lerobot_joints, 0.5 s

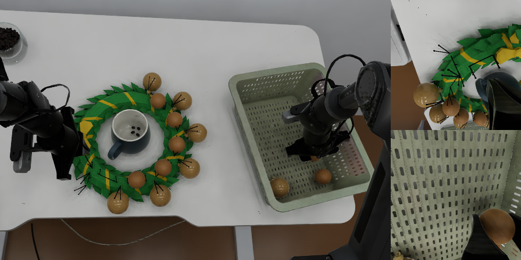R joints -5 131 -55 -51 23 32, 306 -409 38, 0 -30 -95, 18 -94 30, 38. L joints -20 117 -51 -38 20 -73, 294 137 91, 11 -31 -94, 99 2 11, 0. Camera 5 0 850, 41 -13 -90, -5 -99 12
{"right_j1.pos": -5.5, "right_j2.pos": 131.4, "right_j3.pos": -54.6, "right_j4.pos": -51.4, "right_j5.pos": 22.8, "right_j6.pos": 32.3, "right_grip.pos": 38, "left_j1.pos": -19.7, "left_j2.pos": 117.1, "left_j3.pos": -50.9, "left_j4.pos": -38.4, "left_j5.pos": 19.6, "left_j6.pos": -72.9, "left_grip.pos": 0}

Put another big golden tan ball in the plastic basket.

{"right_j1.pos": -3.0, "right_j2.pos": 118.4, "right_j3.pos": -48.1, "right_j4.pos": -35.0, "right_j5.pos": 25.0, "right_j6.pos": 18.4, "right_grip.pos": 50, "left_j1.pos": -18.9, "left_j2.pos": 122.2, "left_j3.pos": -50.3, "left_j4.pos": -51.1, "left_j5.pos": 15.9, "left_j6.pos": -58.6, "left_grip.pos": 0}
